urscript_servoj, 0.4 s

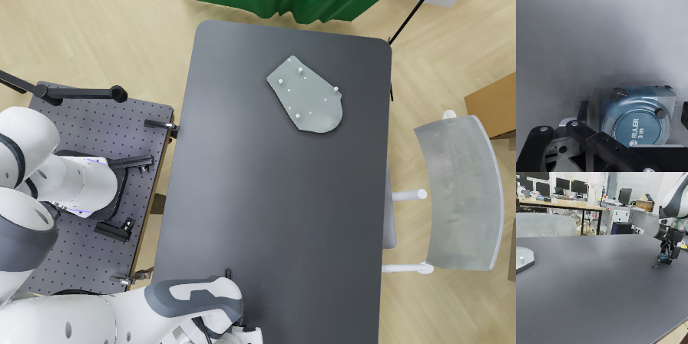R joints -30 34 0 -121 3 154 -94, 492 -286 9, -1 0 -100, -87 49 1, 88. Camera 506 14 875, -4 16 -99, 98 22 0
servoj([-0.5199, 0.5878, 0.0024, -2.1076, 0.0477, 2.6887, -1.6347])
rq_move(0)

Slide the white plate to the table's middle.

servoj([-0.5168, 0.4767, 0.0019, -2.1254, 0.0430, 2.6008, -1.6344])
